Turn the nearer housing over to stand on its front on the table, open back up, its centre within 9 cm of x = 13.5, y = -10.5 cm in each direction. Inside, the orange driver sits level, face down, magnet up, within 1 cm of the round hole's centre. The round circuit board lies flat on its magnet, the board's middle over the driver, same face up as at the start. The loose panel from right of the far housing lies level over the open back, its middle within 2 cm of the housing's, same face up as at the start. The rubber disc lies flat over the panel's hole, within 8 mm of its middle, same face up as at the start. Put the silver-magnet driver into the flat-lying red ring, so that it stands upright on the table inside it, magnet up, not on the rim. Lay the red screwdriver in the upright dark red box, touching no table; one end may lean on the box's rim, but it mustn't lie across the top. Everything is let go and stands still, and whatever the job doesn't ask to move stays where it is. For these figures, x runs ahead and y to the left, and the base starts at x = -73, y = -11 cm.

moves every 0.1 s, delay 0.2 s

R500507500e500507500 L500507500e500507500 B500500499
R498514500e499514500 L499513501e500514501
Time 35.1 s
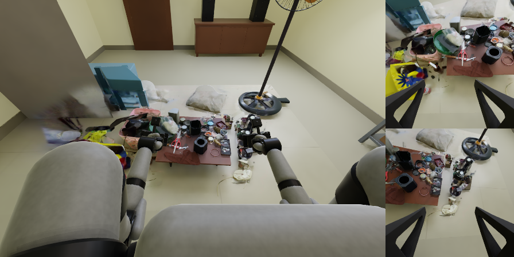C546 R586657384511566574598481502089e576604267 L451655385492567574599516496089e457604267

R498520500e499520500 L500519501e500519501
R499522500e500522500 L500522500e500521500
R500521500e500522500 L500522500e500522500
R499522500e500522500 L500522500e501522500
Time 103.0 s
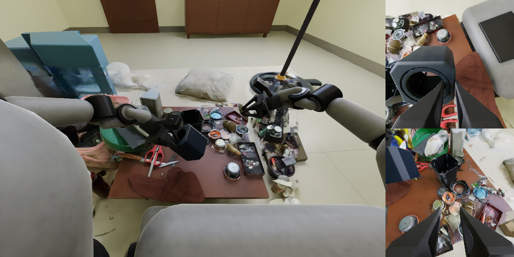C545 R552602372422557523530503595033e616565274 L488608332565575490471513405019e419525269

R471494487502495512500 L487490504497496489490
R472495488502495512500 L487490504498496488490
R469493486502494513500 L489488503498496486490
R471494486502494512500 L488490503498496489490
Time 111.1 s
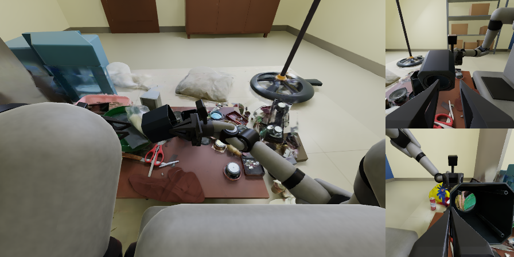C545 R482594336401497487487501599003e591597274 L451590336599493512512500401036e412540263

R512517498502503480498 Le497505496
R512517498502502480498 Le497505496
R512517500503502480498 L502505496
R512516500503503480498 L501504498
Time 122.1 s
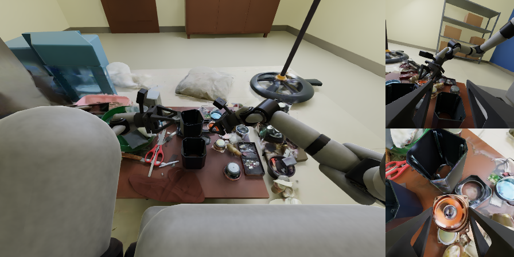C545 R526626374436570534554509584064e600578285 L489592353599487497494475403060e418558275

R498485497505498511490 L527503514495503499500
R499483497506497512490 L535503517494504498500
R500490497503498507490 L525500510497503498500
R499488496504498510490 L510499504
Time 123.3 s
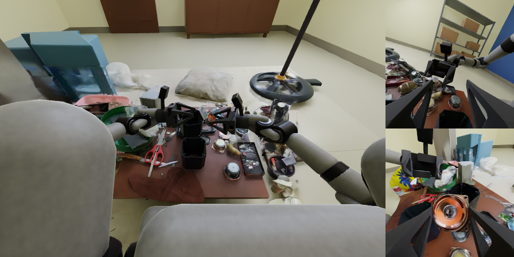C545 R521607366406517531533511594064e605588270 L504593360598483493487467406060e426566284

R497476495508496519490
R498477495507496518490
R499480496506497515490
R500483498505498512490
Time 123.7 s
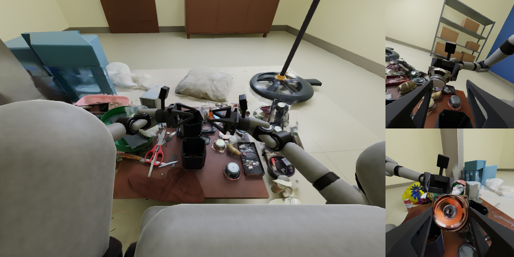C545 R519599362403490523522509597064e601594267 L504593360598483493487467407060e426566284

R501488501503500508490
R502489502503500507490
R502488501503500507490
R502488500503500507490
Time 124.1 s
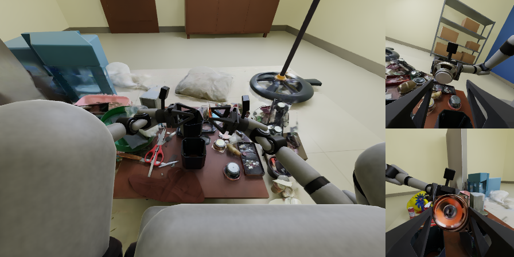C545 R517594360405476518517507598064e597597267 L504593360598483493487467407060e426566284

R501488500503499507490
R502489501503499508490
R502489501503500507490e489509499
R502492501502501505490
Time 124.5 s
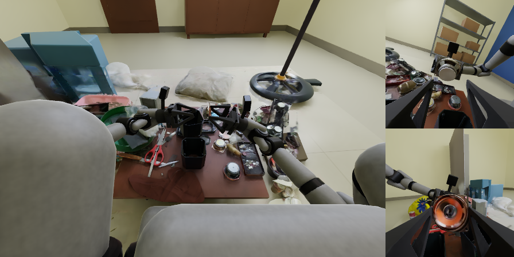C545 R517591359407468515514504599064e594599267 L504593360598483493487467407060e426566284

R503496502
R503497502
R503496503
R503496503
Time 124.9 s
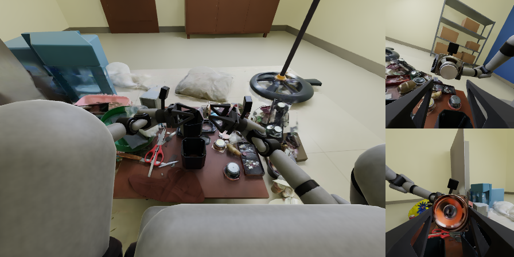C545 R517590359408463514514504599064e592601266 L504593360598483493487467407060e426566284

R502498502
hold
hold
hold
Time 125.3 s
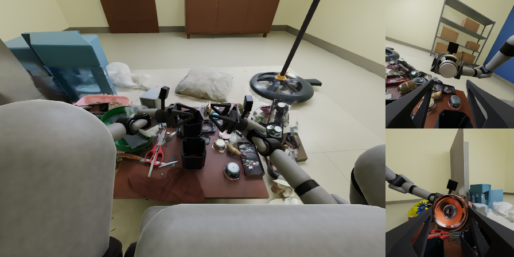C545 R517590360408463515515504599064e591601266 L504593360598483493487467407060e426566284

hold
L508499502500503501500
L515497504501504501500
L516494504501504500500
L509496502
L506499501
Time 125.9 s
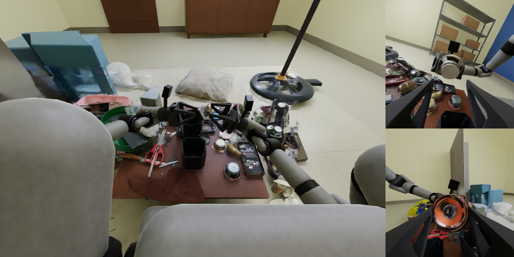C545 R517589360409462515515503599064e591601266 L507593361598485490486467407060e427566286

L507501499
L509500498
L509499498
L509497498
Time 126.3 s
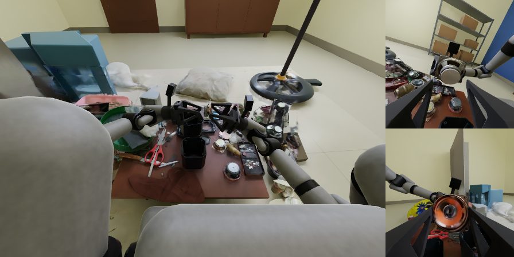C545 R517589360409462515515503599064e591601266 L510592361598485489485467407060e429566287

L508498499
L507499499
L507499498
L505499498500501500469
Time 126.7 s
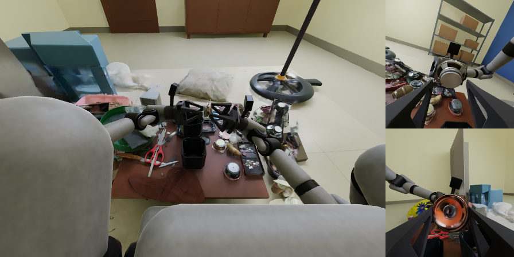C545 R517589360409462515515503599064e591601266 L512592361598485489485467407060e429566287

L503499498500501499469
L502499499500501499482
L501499500500501499487
L501499500500500499487
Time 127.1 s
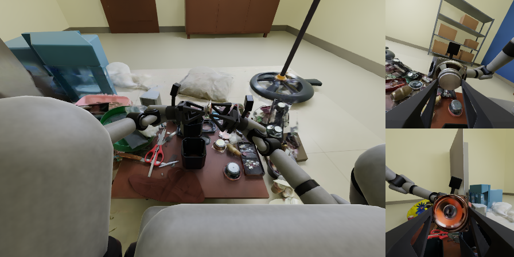C545 R518589360409462515515504599064e591601266 L514592361598485489484467407043e430566288

L502499500500500499487
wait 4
R500501499500500500516
R500501499500500500516
R500501500500500499512
R500502500 L498501500
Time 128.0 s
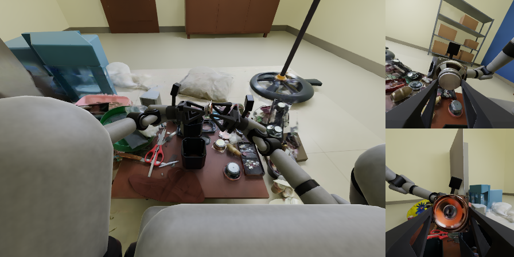C545 R518589360409462515515503599071e591601266 L514591361598485488484467407034e430567288

R500502500 L497502500
R500500500 L500500500
L500500500
hold
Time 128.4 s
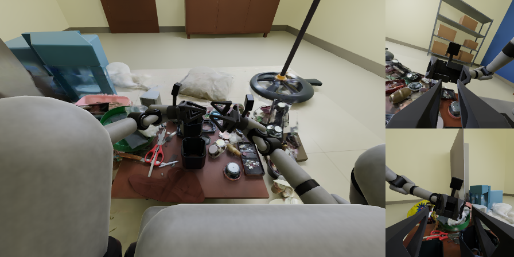C545 R518588360409462515515503599077e591601266 L515591361598484488483467407028e430567288

R500502500
R500502500
R501502501
R501502501
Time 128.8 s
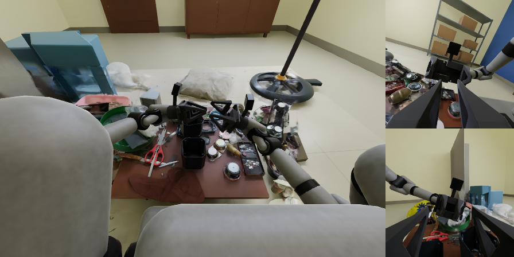C545 R517588359409462514515502599077e592601266 L515591360598484488483468407028e430567288

R500502500
R500502500
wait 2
R506505504500499492500 L502508499501500508527
R513508509501497484500 L504515497502500515527
R518507512502497480500 L506517497503500519514
R519505513503497480500 L506516497503500519500
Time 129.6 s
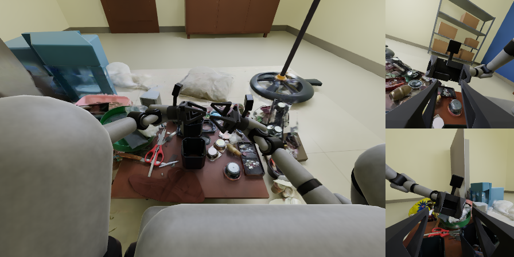C545 R518590360406468514513504599077e594599267 L515593360599490488485466407046e430565288

R517510511501496480500 L505517497503501519500
R518511511500497479500 L505517497503501519500
R518508512501497479500 L505517498503500520500
R518507512502496480500 L505516497504500519500
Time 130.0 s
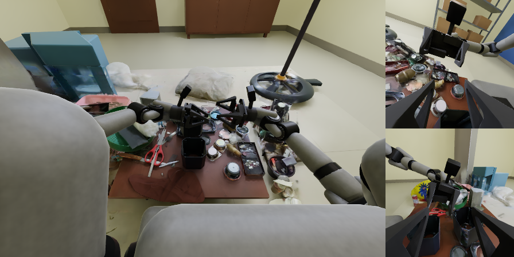C545 R525593365401495509509499600077e601590273 L517600358598517488494466406053e429558289

R518508512501496480500 L505516498504501519500
R516509510501496480500 L505517498503501519500
R516509509501496480500 L506516498503501519500
R517509510501497480500 L509514497504501518500
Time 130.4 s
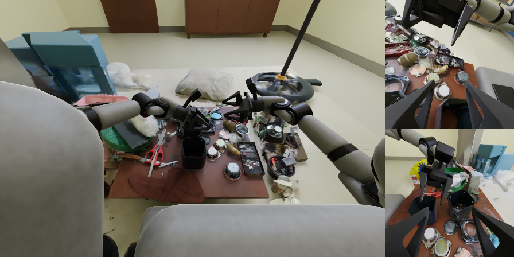C545 R533596370403524505504495600077e606580279 L518608357589544489504468405053e429552291

R518508511500497480500 L508514498504501518500e510495509
R518508511500496480500 L507515497504501519500e512497510
R517507511501496480500 L508515497504501519500
R516506511501496481500 L509515497503502518500
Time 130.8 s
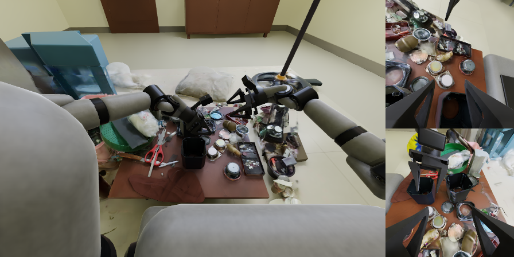C545 R540600374414550502499494600077e607571284 L519615356574567490512473405053e433548295

R515507510500496481500 L508515498503502518500
R514507511500496481500 L507515500504501518500
R512506511500496481500 L506516501504501519500
R513505511501496481500 L506516500504501519500
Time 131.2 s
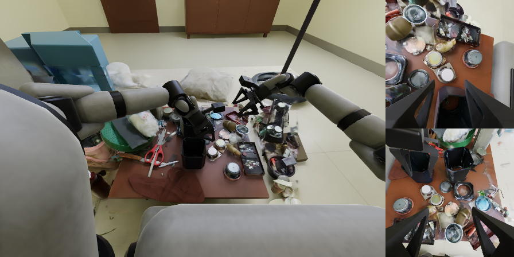C545 R549604378432573499493495600077e605562290 L522621354554584491517479404053e440546300

R513505511501496481500 L507516500504501519500
R513506511500496482500e487478515 L507515500504501518500
R505503506500497489500e490481511 L505509501503501511500
R504500507501497491500 L505507501502501509500
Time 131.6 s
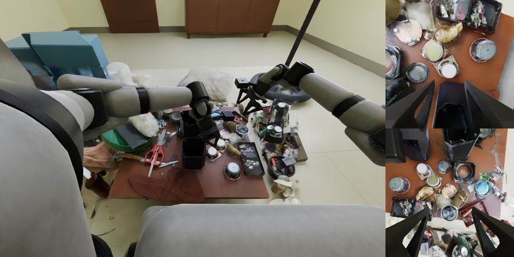C545 R556607383455589497488498599077e602556295 L523628352529595494521487403053e451546305

R507502508501497489500 L501510503503500511500
R505503507500497489500 L501511502503500511500
R501504503500497493500 L506506500502501507500
R498502501500498497500e494489504 L503506502502501507500
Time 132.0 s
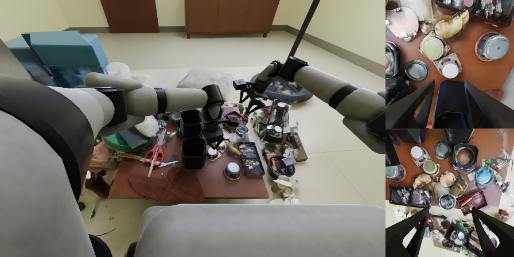C545 R560608386469595496486499599077e598550298 L524631352515599495523492403053e459546308

R498502499e496487503 L500508503502500508500
R497498501 L501508502502501509500
R497497502 L503507501503501509500
R497499501 L503506501502501507500
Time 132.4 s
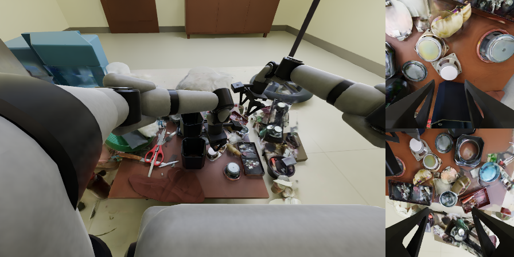C545 R561609386475597495485501599077e596547300 L525634351504600496523495403054e466547310

R497501500 L503504502502501503500
R497501499 L499503502
R497501500 L499502502
L499501503
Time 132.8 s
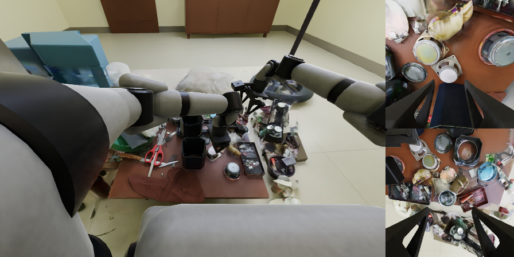C545 R561609386475597495484500599077e596547300 L527635351498600498522498402054e471548310

L499501502
L498502502
L498501502
L499501501
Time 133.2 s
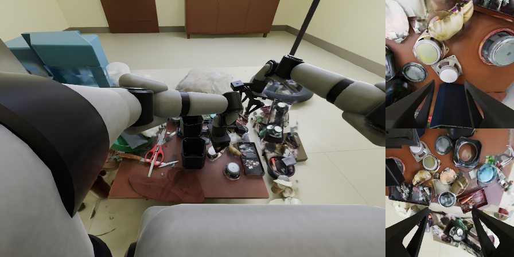C545 R560609386474597495484500599077e596547300 L526635351497600498522499402054e471548310

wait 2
L497509500500500503500
L495515500499501505500
L498514498498501504500
L503511496
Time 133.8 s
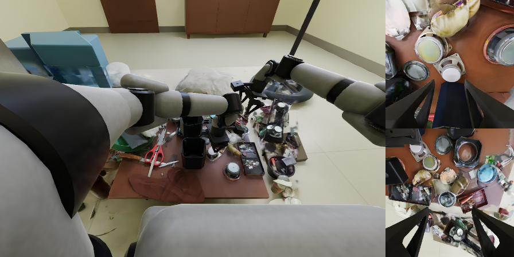C545 R560609386474597495484500599077e596547300 L524637353493600500522501402054e472548310

L504510497
L501511497
L500510497
L501509498e504500500
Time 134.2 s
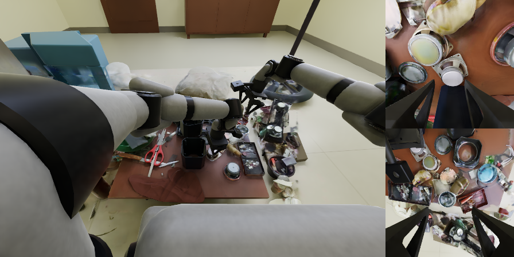C545 R560609386474597495484500599077e596547300 L524641352490600499521501402054e475549310

L502507498e505498500
L502505498
L504502500
L503502499
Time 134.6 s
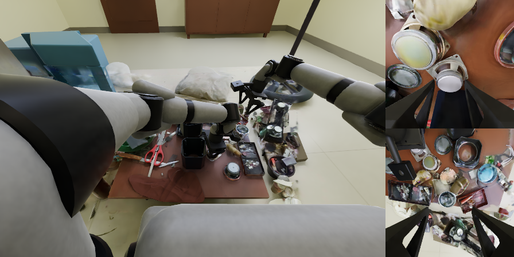C545 R560609386474597495484500599077e596547300 L523645351490599497521500402054e475550310

L503502499
L502501499499500500475
L503501499499500500475
L503501498499500499485
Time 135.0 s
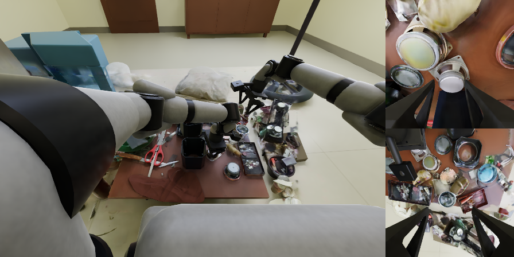C545 R560609386474597495484500599077e596547300 L523645352490599498521500402049e476550310

L502501497499500499485
L502501498500500499486
L503501498
L503501497
L502501498
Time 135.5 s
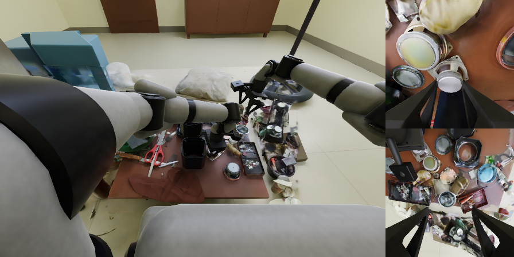C545 R560609386474597495484500599077e596547300 L523644352490599499521501402044e476550310

L501501498
hold
hold
hold
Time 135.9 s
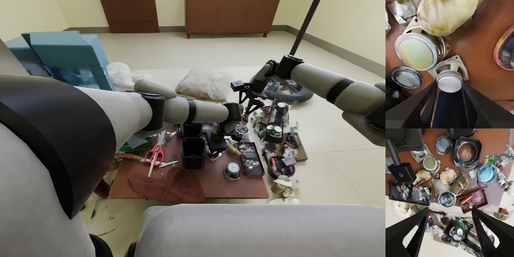C545 R560609386474597495484500599077e596547300 L524644352490600499521501402043e476550310

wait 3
L502489498
L504476497
L505465500500502500490
L504457508502503500490
